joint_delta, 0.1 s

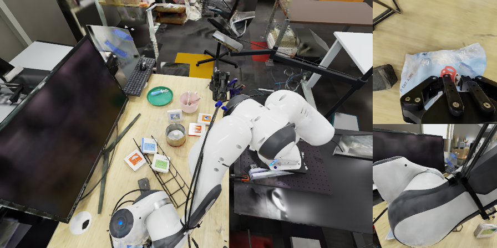R joints 37 48 4 -79 -2 125 27, 540 464 44, -7 -2 -100, -26 97 0, 14. Camera 384 525 925, 9 -59 -80, -99 -15 0

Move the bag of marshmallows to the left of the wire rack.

R500501499499500500500486
